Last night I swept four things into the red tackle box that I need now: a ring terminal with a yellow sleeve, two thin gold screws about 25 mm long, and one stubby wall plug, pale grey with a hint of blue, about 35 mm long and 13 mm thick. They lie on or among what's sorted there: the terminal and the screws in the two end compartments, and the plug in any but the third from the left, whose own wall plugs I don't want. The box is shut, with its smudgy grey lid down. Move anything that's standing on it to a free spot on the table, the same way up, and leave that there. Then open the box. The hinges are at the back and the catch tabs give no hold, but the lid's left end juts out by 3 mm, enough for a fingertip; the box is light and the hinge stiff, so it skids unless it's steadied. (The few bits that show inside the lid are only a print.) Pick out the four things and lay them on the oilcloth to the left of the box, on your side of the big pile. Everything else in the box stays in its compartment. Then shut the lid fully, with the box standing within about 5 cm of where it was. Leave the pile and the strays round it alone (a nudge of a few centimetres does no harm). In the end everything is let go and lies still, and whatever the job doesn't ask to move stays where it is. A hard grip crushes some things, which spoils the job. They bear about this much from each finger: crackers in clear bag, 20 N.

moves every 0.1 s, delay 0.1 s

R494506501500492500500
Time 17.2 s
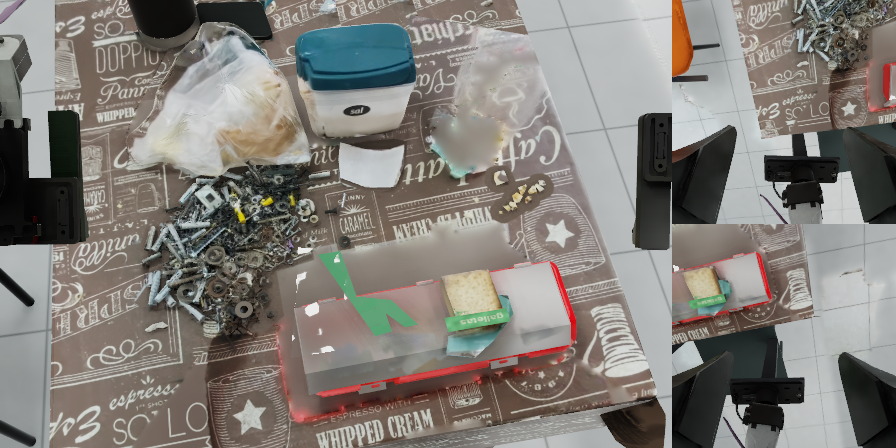C563 R574646320505589546600497496087 L435642323499588548600499503087

R489511503500484500500
R484515504501478501500
R480512506504473502500
R477509507506471502500
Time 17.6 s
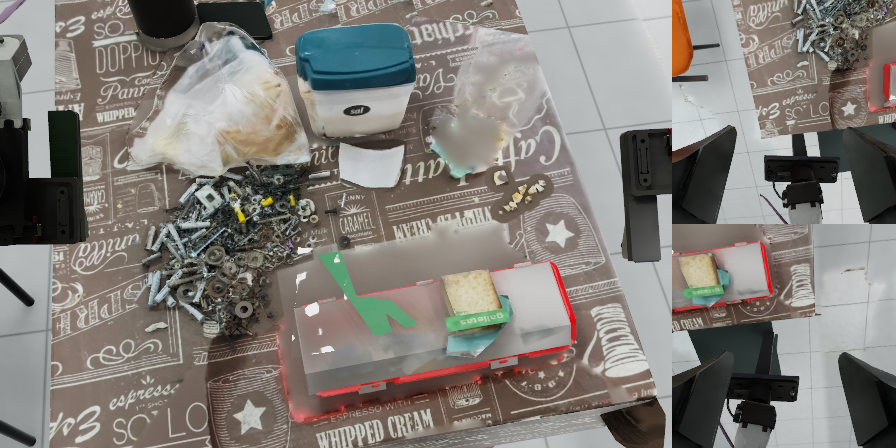C563 R572652320499591541600497508087 L435642323499588548600499503087

R476506506507470502500
R475504506508469502500
R476505505508469502500
R476506505507469503500
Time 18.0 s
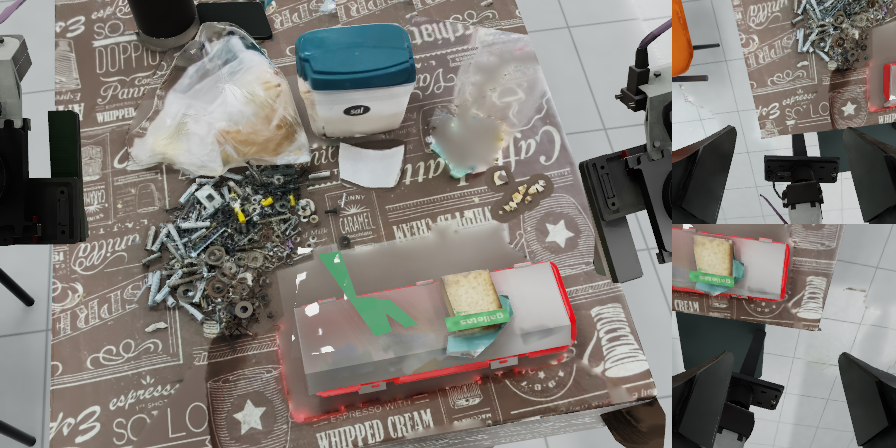C563 R567658321486591539594500534087 L435642323499588548600499503087

R475507504507469503500
R475508505507469503500
R475511504506469503500
R475513505505470503500
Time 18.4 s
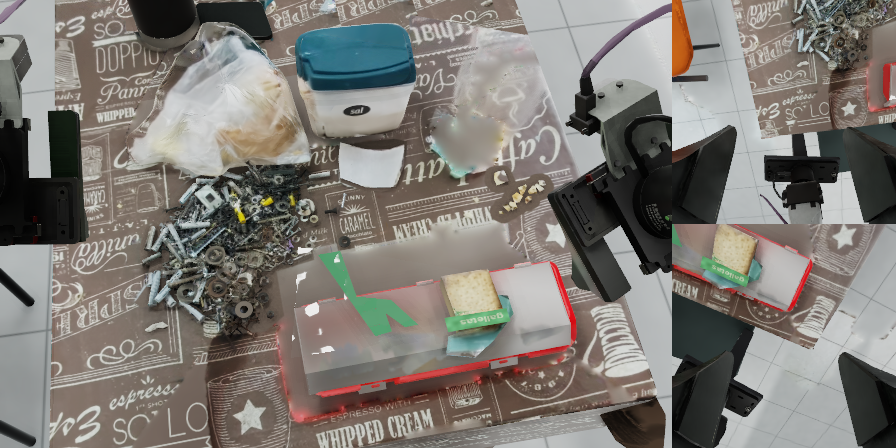C563 R562663322475590535581500558087 L435642323499588548600499503087

R475515505504470504500
R475519506503470504500
R475522506502470504500
R475524506502469504500
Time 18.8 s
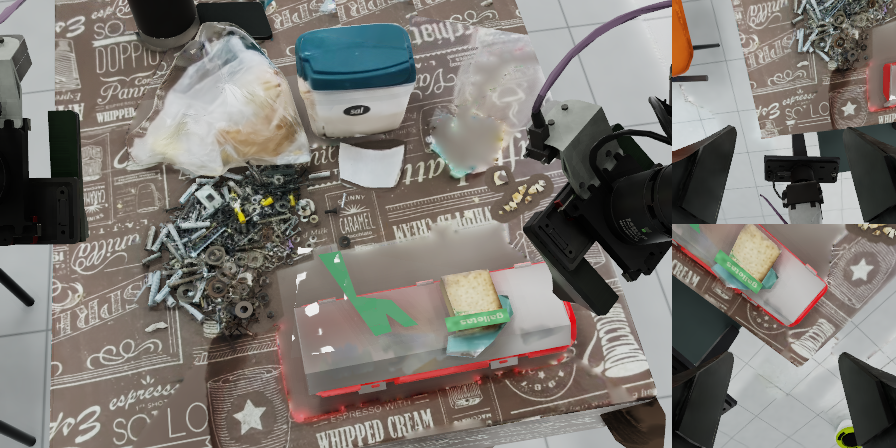C563 R557668323465589529563499578087 L435642323499588548600499503087

R475524505502469504500
R475525505502470504500
R475526504501470504500
R475526503501470504500
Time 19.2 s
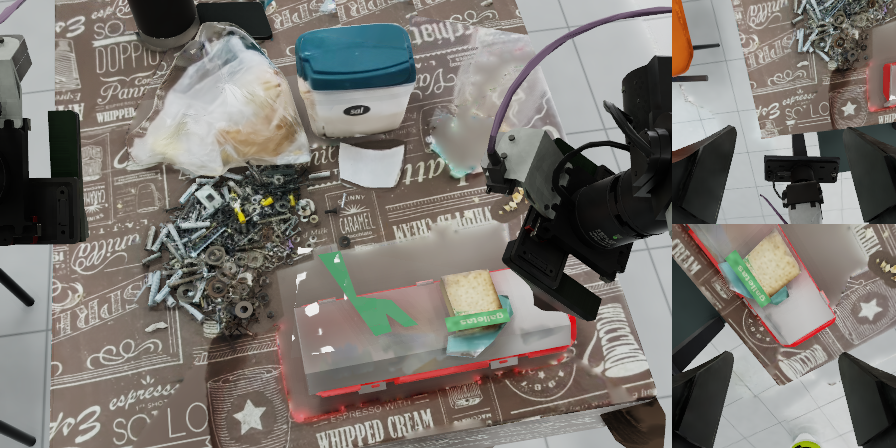C563 R552677325458589518538500592087 L435642323499588548600499503087

R475526503501470504500
R477525501500472504500
R479522500500475504500
R481518499499479504500
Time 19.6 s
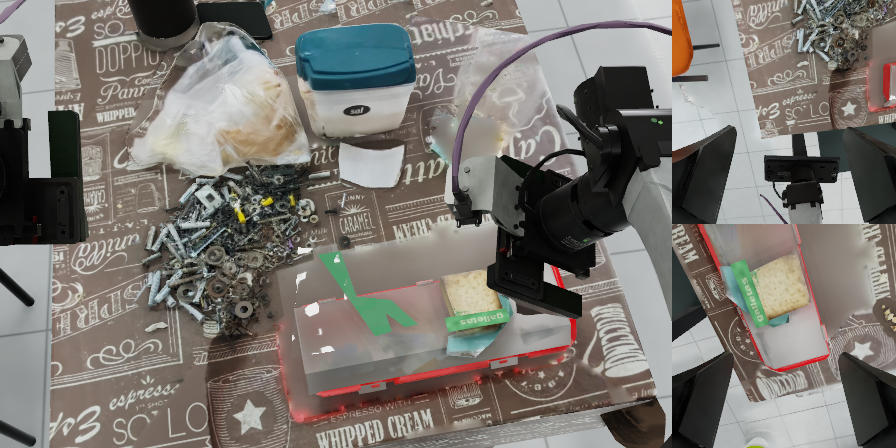C563 R547685327455589506512499599087 L435642323499588548600499503087

R485511498499485505500
R486509497499488505500
R487508496499489505500
R487508495498489504500
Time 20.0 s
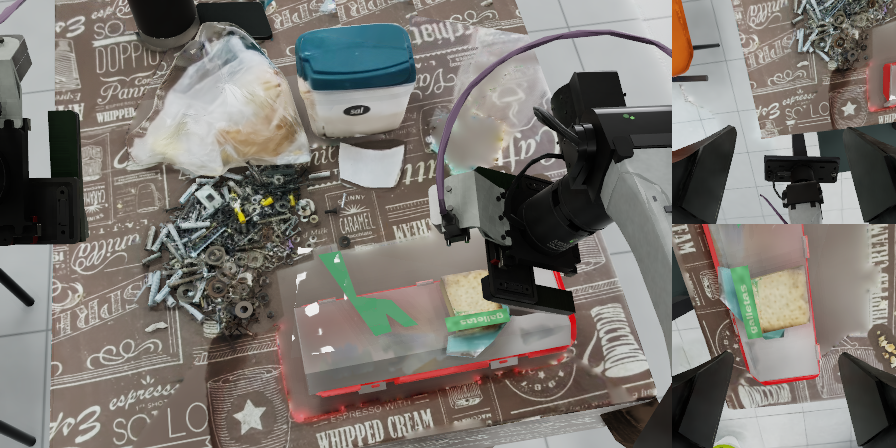C563 R544689329454589501497498600087 L435642323499588548600499503087

R486510495497490504500
R487510495496490504500
R488509495496491504500
R489507494496492504500
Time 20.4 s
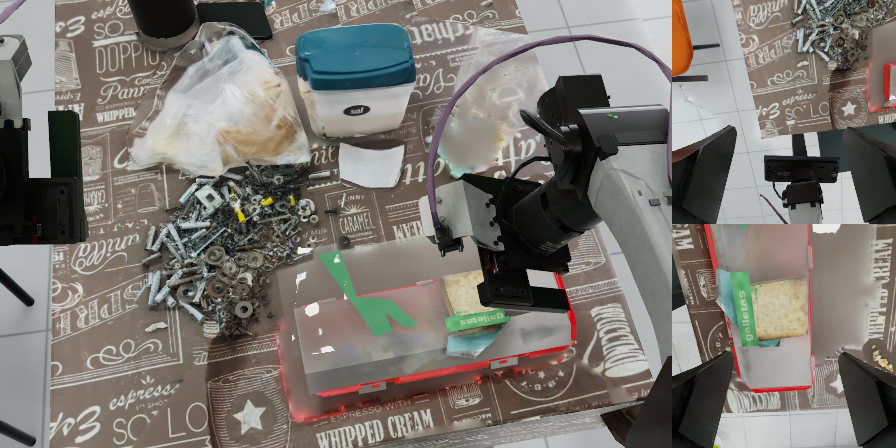C563 R543691329454589498490497599087 L435642323499588548600499503087

R490504494497494504500
R491501493497496504500
R491500493497497504500
R492500493496498504500
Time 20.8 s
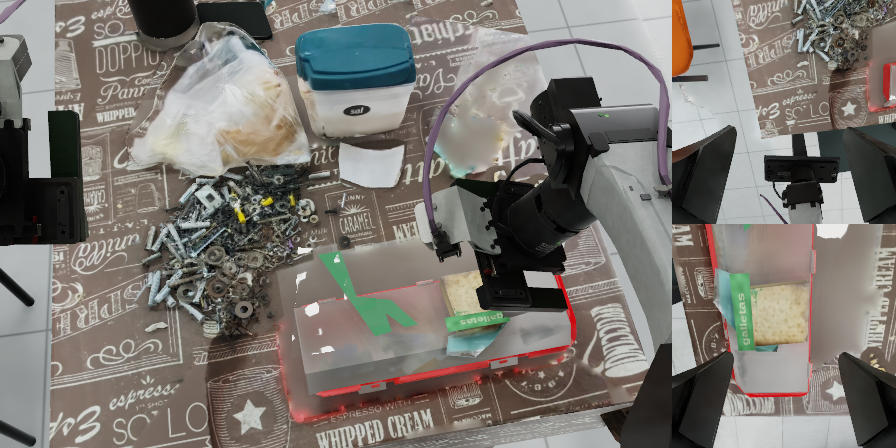C563 R542693330454589495484498599087 L435642323499588548600499503087

R492500493496498504500
R492500493496498504500
R493500493496499503500
R495499493497499502500
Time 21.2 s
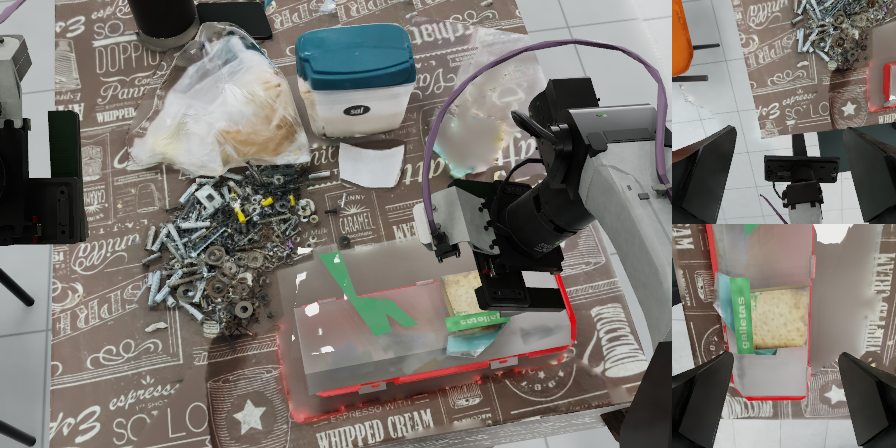C563 R541693329452588494483497599087 L435642323499588548600499503087

R498499494497500501500
R500499494
R501499495
R501500497
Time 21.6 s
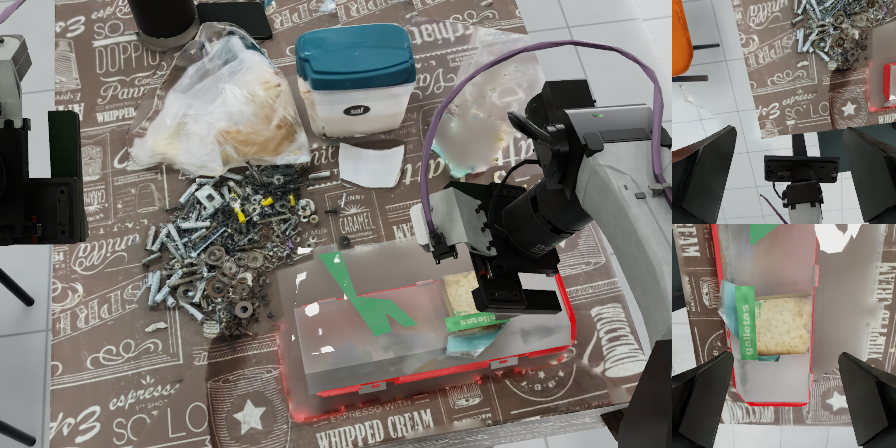C563 R540693328451587492482499598087 L435642323499588548600499503087

hold
hold
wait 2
R498507499500500500489
R496515497500501500489
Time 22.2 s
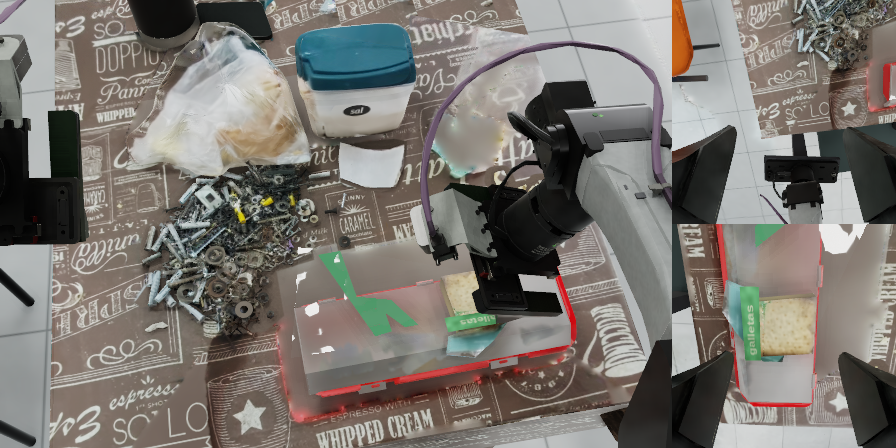C563 R540693328451587491482500598085 L435642323499588548600499503087

R495521496500501500492
R494520500
R494514506505502500500
R495508510506502500500
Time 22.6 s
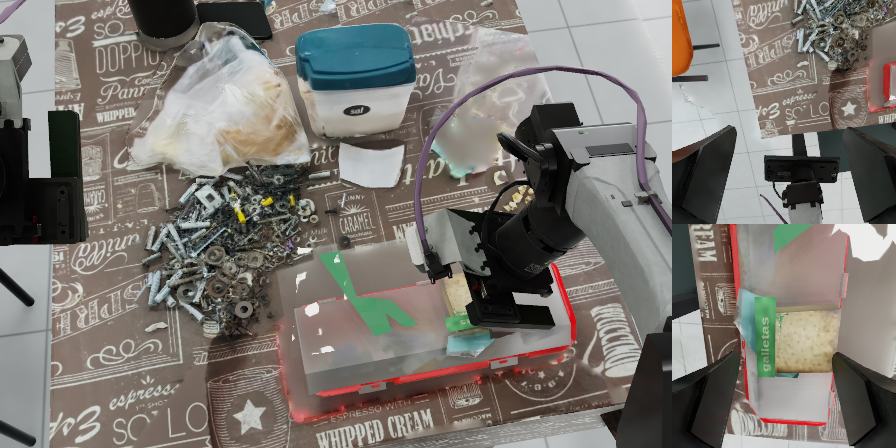C563 R539699324451586487481505598076 L435642323499588548600499503087

R494509508505502500500
R494510507505501500500
R494512507505501500500
R494513506505501500500
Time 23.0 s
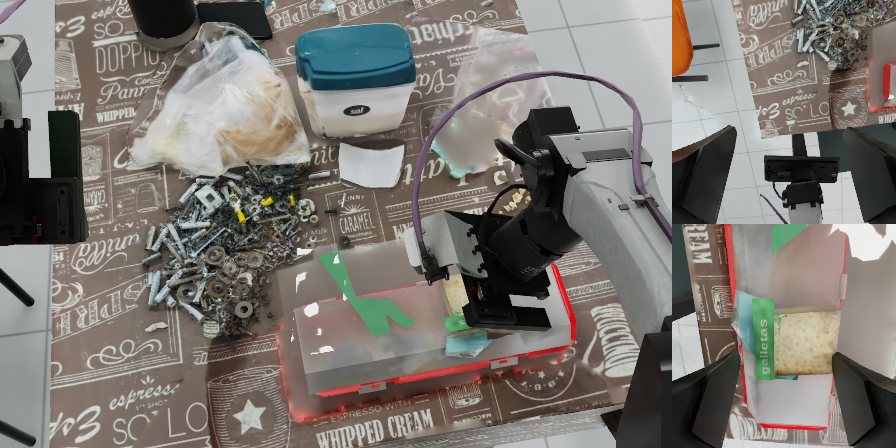C563 R539700324451587488483504598076 L435642323499588548600499503087

R493516505504501500500
R493516505503501500500
R494516504
R494515503
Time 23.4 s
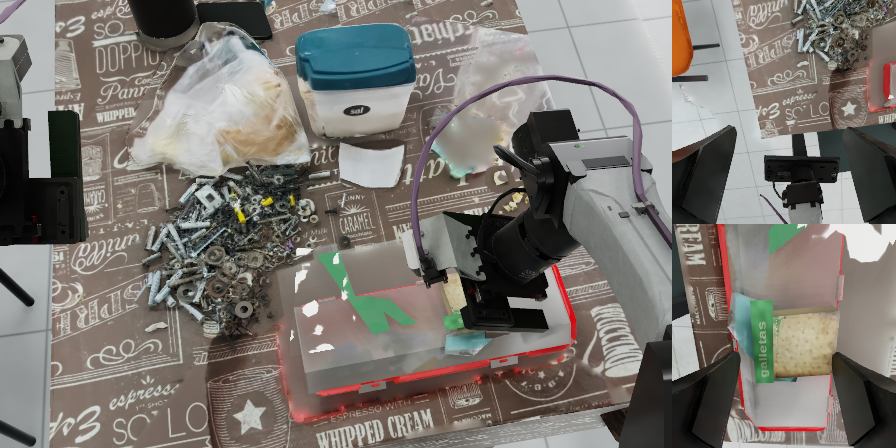C563 R538701325451587491483501599076 L435642323499588548600499503087

R495515502
R495514502
R495514502
R495514502
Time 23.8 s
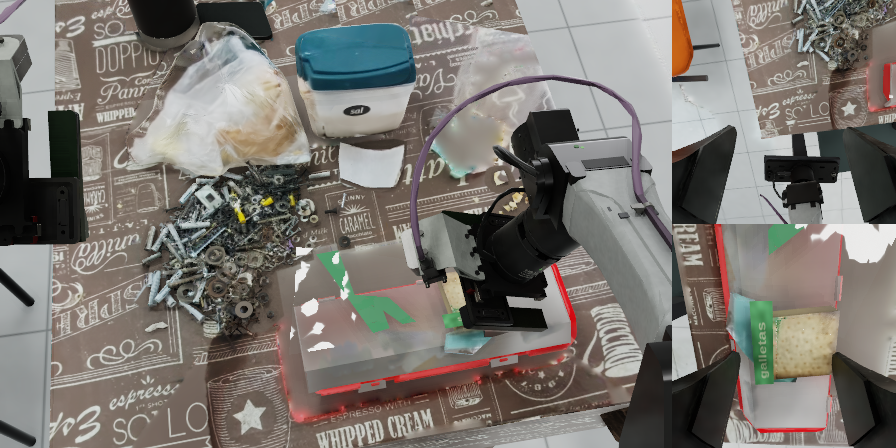C563 R538701325451587492483500599076 L435642323499588548600499503087

R495514501
R495514501
R495514501500500500495
R496514501500500500495
R496514500500500500492
R496514499499500500492
R496514499499500500492
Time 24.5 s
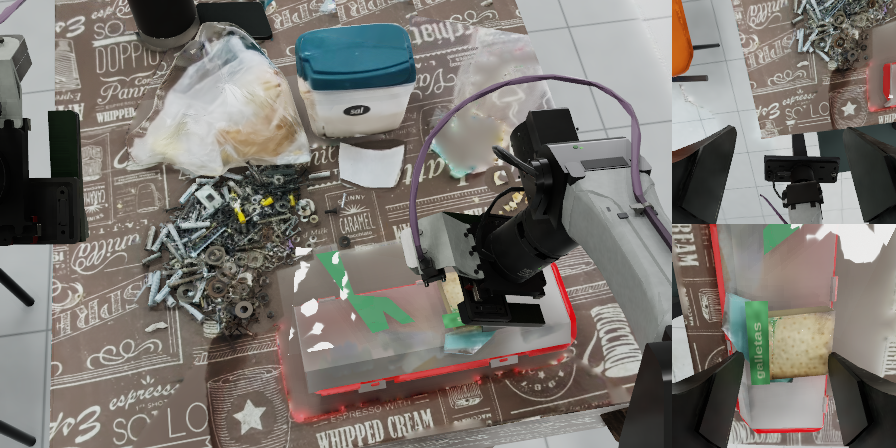C563 R538701325451587492483499599068 L435642323499588548600499503087

R497511501500500500492
R499503505502501500492
R499502505502501500492
R499502504502501500492
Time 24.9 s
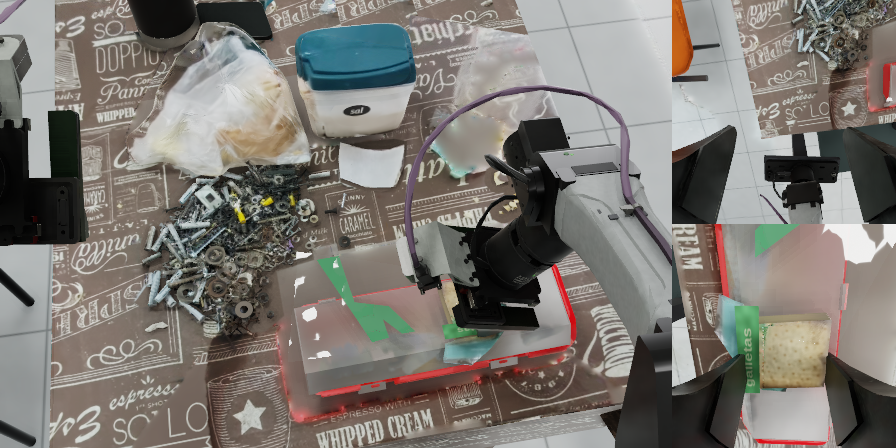C563 R537704324451587490483502598060 L435642323499588548600499503087

R499502504502501500492
R499502504502501500495
R499502504502500500495
R499502504502500500506
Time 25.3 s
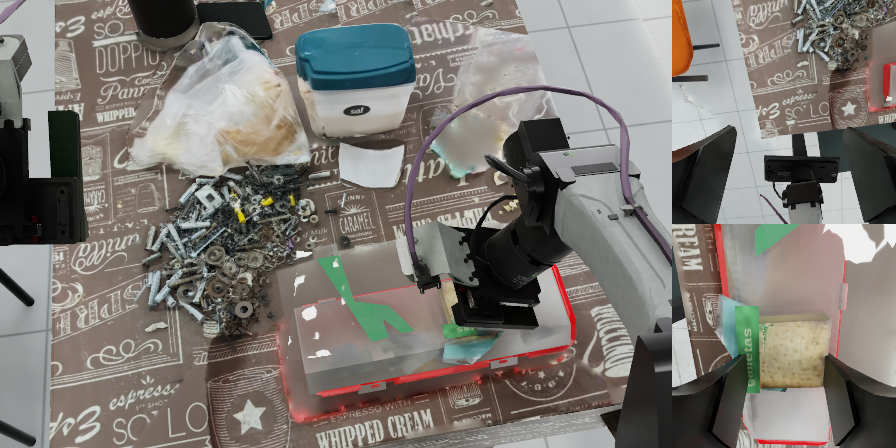C563 R537704324451587490483502599058 L435642323499588548600499503087

R499502504
R499502504
R499502504
R499502504
R499502504
R499502504
R499502504
R499491508502502500500 L507507498504507500495
R499479511502504500500 L514513497507515500495
R499479517502512500500 L521516495511521499492
R499480521502519500500 L524509499516525499492
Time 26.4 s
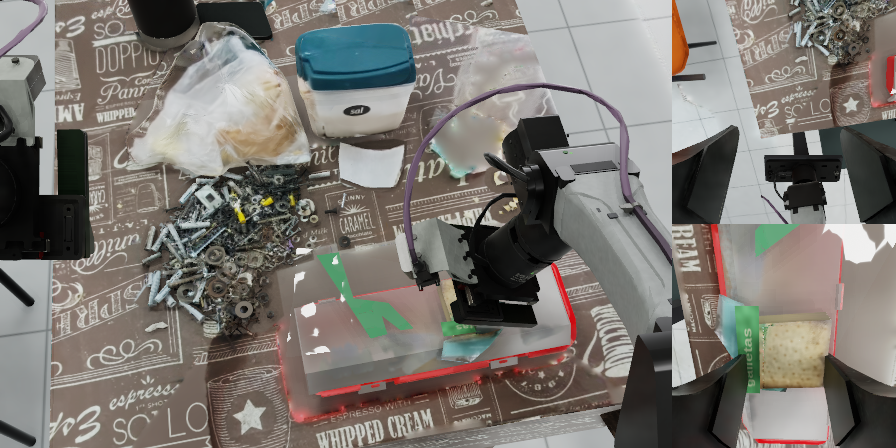C563 R537703325451587492485501599058 L436648321503589546600498498082

R500486521501525499500 L526507502519527499492
R500488528502528500500 L527508505519528499492
R501488533504529499500 L527509505519529499492
R502488536505530499500 L527509506519529499492
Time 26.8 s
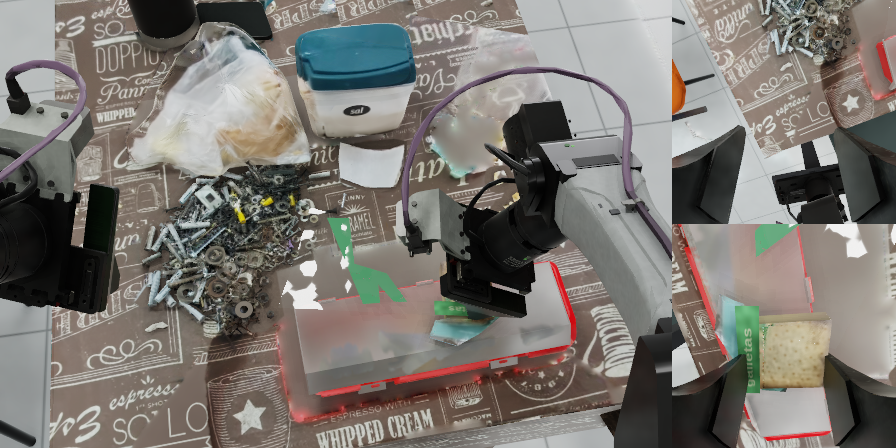C563 R536702329450587499506504600058 L443654317515583554597498476071

R503488538505530498500 L528508505520530499492
R503489539505531497500 L529507504520530499492
R504489540506531497500 L529507504520530499492
R504488542506532497500 L529507503520530498492
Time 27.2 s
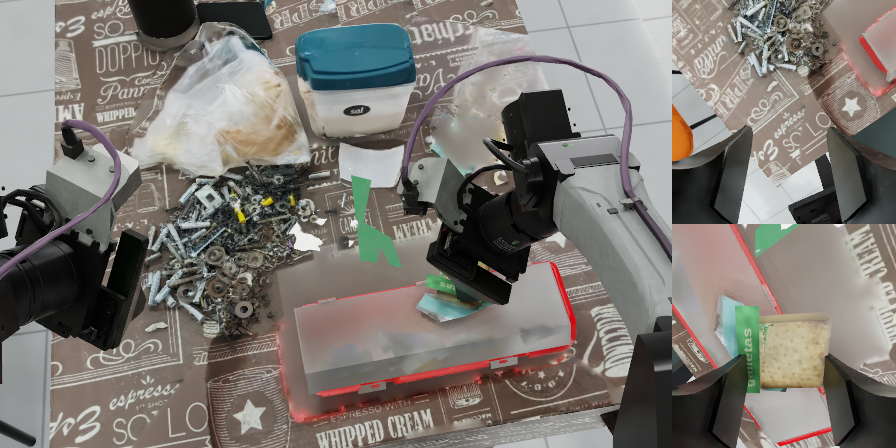C563 R535702334453587510533507594058 L449661316531575558588501452059

R505487544507532497500 L529508503519530498492
R505487545507532497500 L530508502519530498492
R505487545508532497500 L530507501520530498492
R506486545508532497500 L531507500520530498492
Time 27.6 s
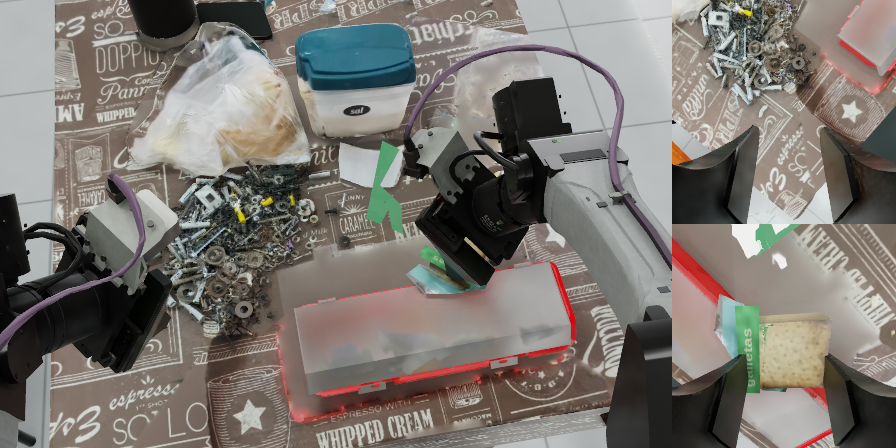C563 R535703341459589521557507582058 L456668314547568557573506432048

R506486546509533497500 L531507499520530498492
R506485547509533497500 L531507499520530498494
R506485547509533497500 L530507498520530497500
R507484547509533497500 L530507497520530497500
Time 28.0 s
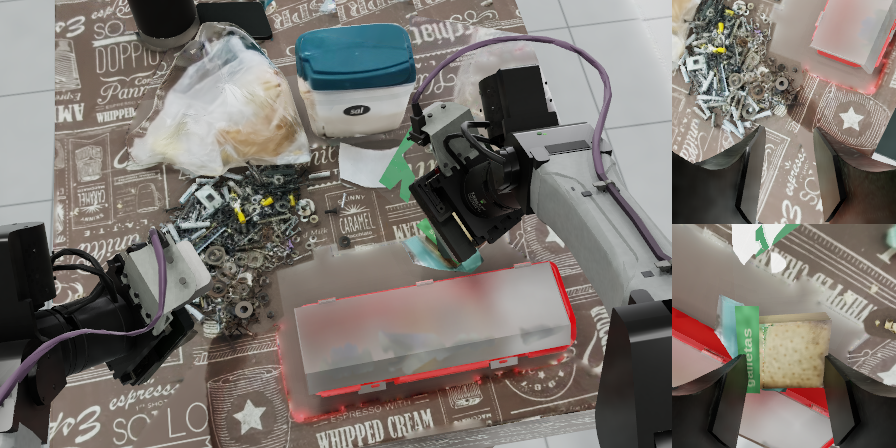C563 R534704348469590530578506563058 L463675313561561550554515417039

R508484546509533496500 L530507496520530497500
R508484546510533496500 L531508495519530496500
R508484545510533496500 L530510495519530496500
R508484545510534496500 L530512495518529496500
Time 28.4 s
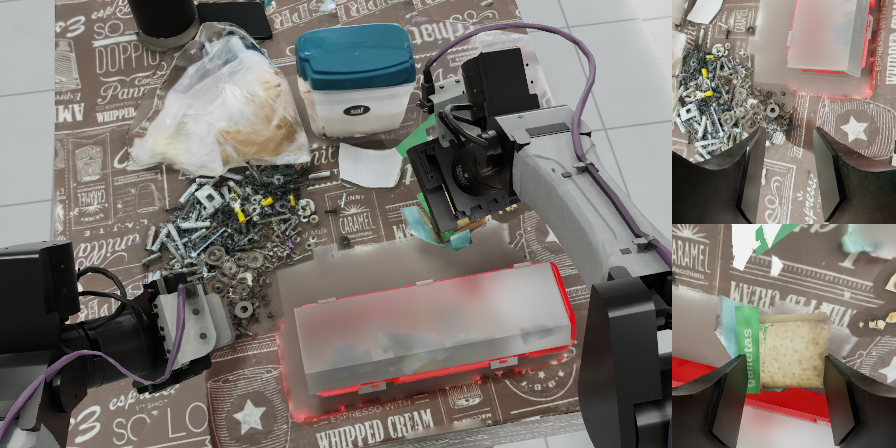C563 R534705355479591535591504542058 L469679311573554542534525409038

R509484545510534496500 L523505496514522496500
R510484543509534496500 L516498498511514496500
R510486537508534496500 L509493500508508496500
R511488531507534496500 L508494498505506497500
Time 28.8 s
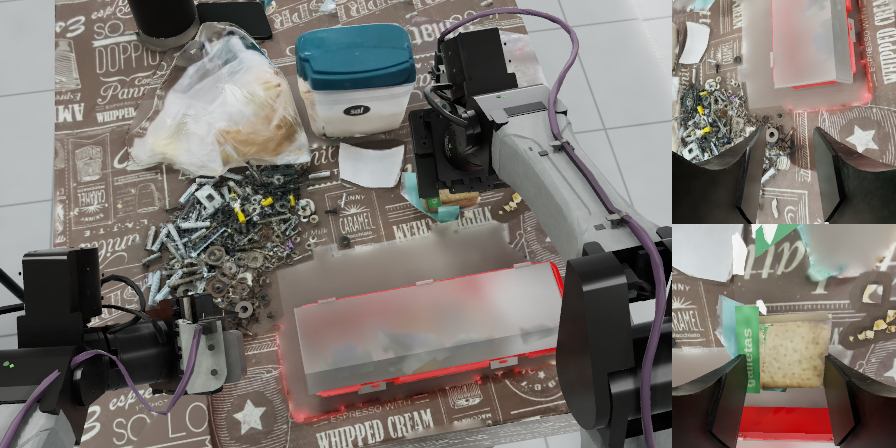C563 R533706365493591542599502512058 L474684311581549532515536408038

R512498527506529496500 L507495497503505497500
R512507526505524496500 L507496496502504497500
R513504521505517495500 L505496497501503497500
R512505518506511495500 L504498497500502498500
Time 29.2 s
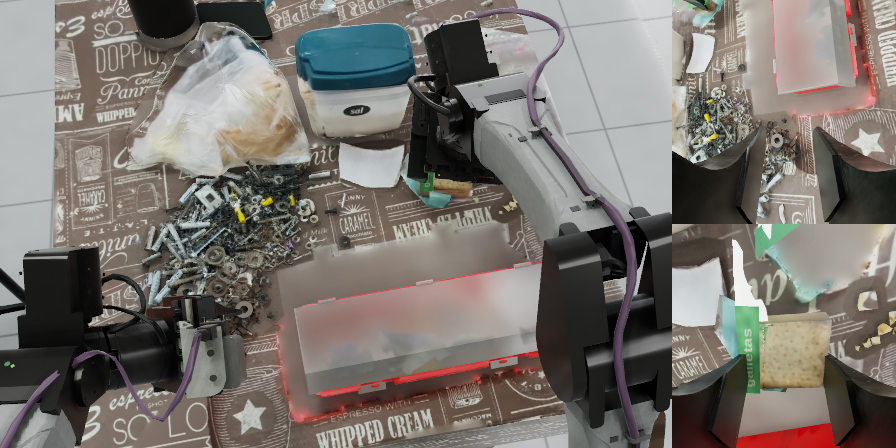C563 R533710370504591541599500489058 L475683310583547531512538408038

R511501517508508496500 L502499498
R509501518509506496500
R509505517508505496500
R509505517508505496500
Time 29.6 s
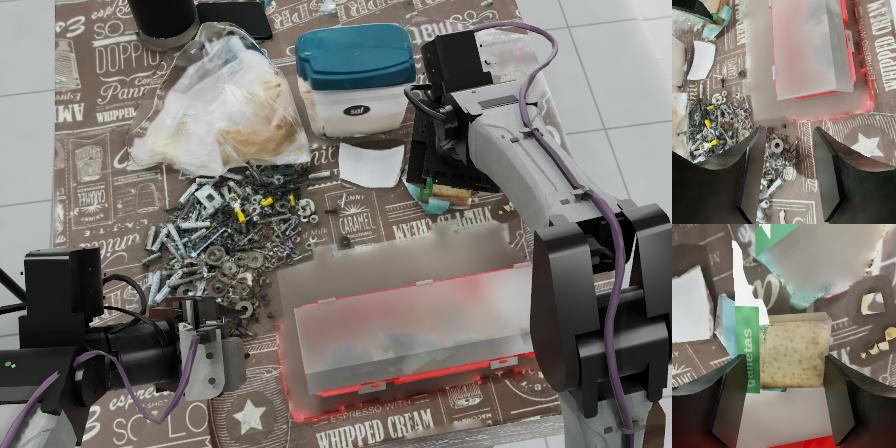C563 R533715370506591540599500485058 L476683310584546530511539409038

R509501517508504496500
R509499517508504496500
R509501516508504495500
R509503515507504495500
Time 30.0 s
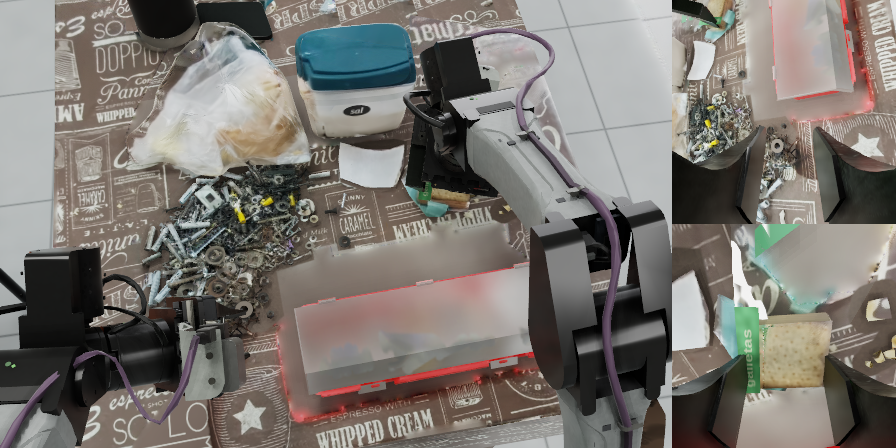C563 R533717371506591541599500484058 L476683310584546530511539409038

R509506513506504496500
R510506513506504496500
R510506512505504496500
R509506512505504496500
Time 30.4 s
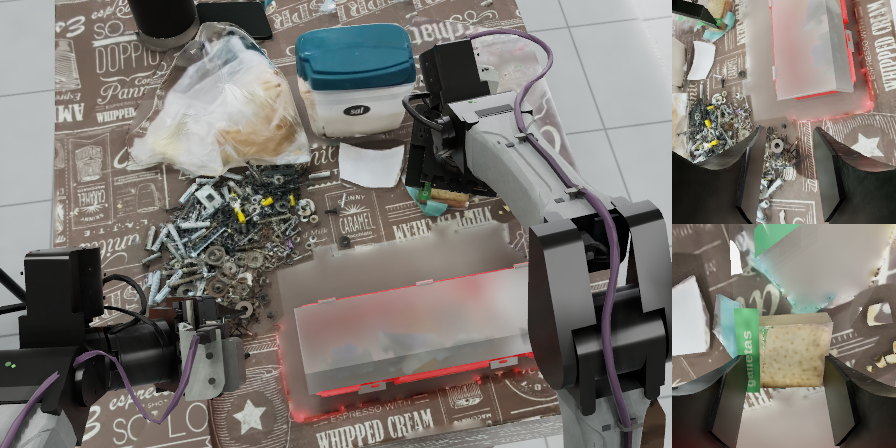C563 R533717372507590542599500484058 L476683310584546530511539409038

R510505512505504496500
R510505512505504496500
R509505511505504496500
R510505511505504496500
R510506511505504496500
R510505511505504496500
R504502506502502498518
R499499500500500500518
R500499500500500500513
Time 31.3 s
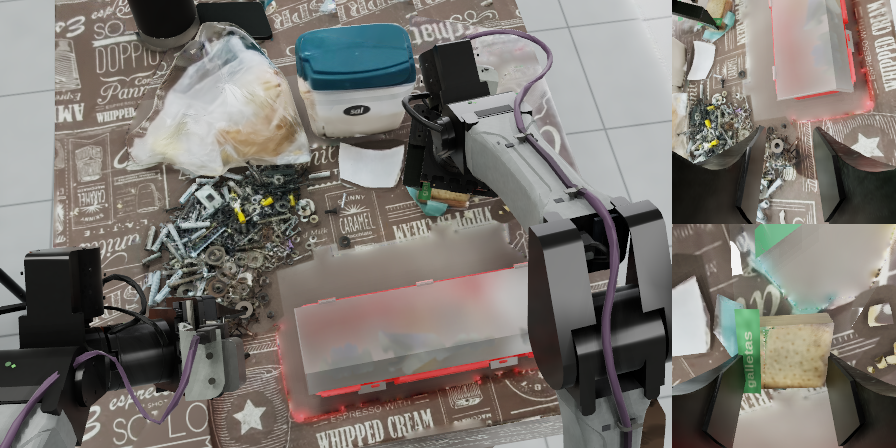C563 R533718372507590543599500484063 L476683310584546530511539409038

R501497500
R502481501
R504466502
R508452499501500499500
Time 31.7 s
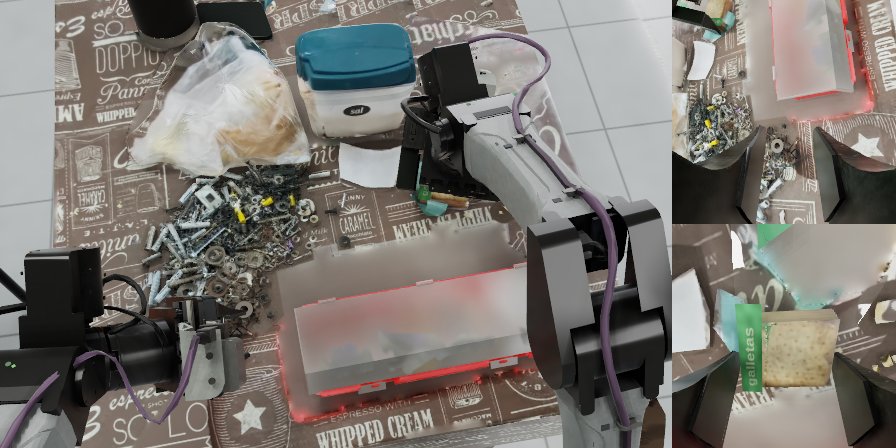C563 R533718370506591540599500485075 L476683310584546530511539409038

R513441499503499500500
R523446489503496501500
R533449481503493501500
R542452477504492502500
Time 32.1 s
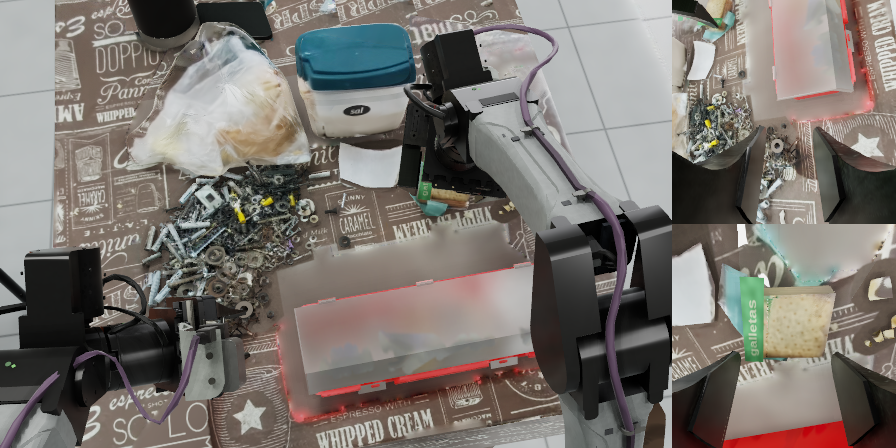C563 R533712367503593536599502488075 L476683310584546530511539409038

R534462484504493501500
R532468483503492501500
R530471480503490501500
R534471473502488501500
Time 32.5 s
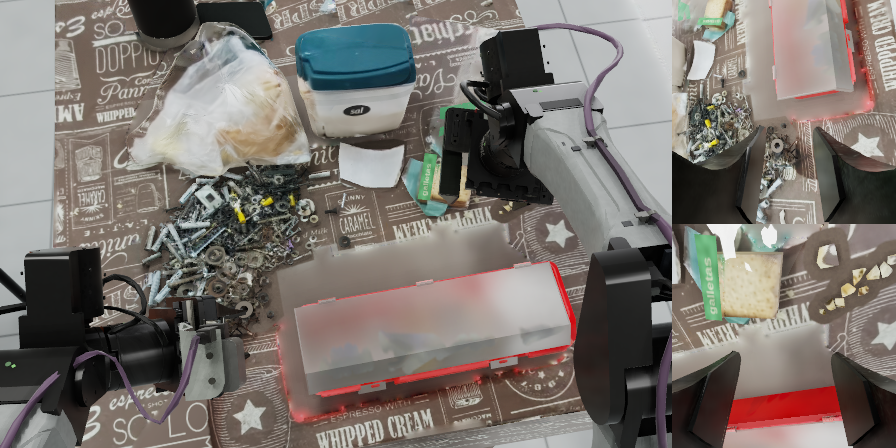C563 R543706360498594534600505493075 L476683310584546530511539409038

R530468482504491501500
R531467483505491501500
R531469480504490501500
R536471472503488501500
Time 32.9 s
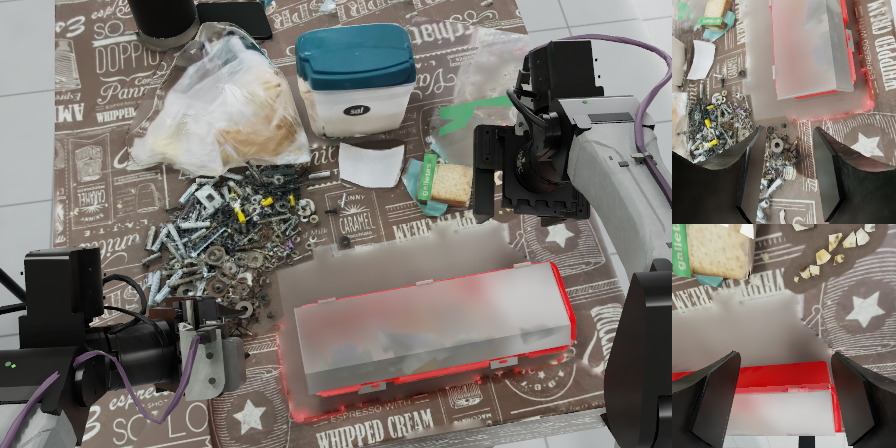C563 R551704352492595531600509500075 L476683310584546530511539409038

R530472480504491500500
R529472479504490500500
R529473476503489501500
R531474471502488501500
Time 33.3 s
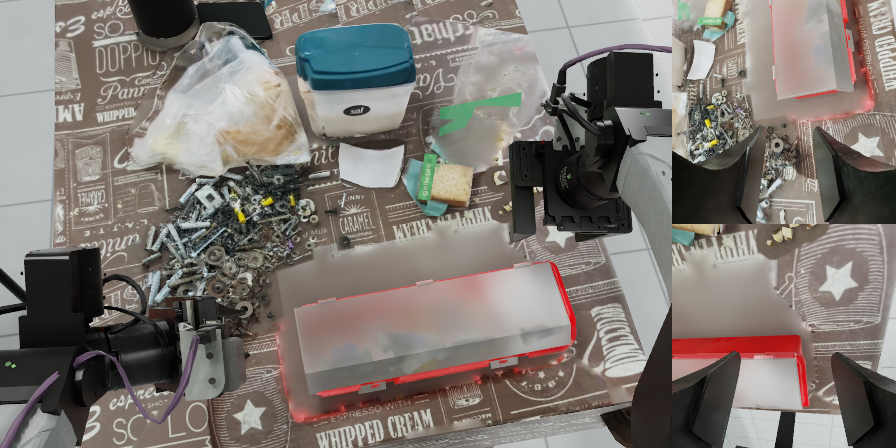C563 R559701345486595529599512508075 L476683310584546530511539409038

R529475475502491501500
R524476478502491500500
R519477480502490500500
R518478481502491500500
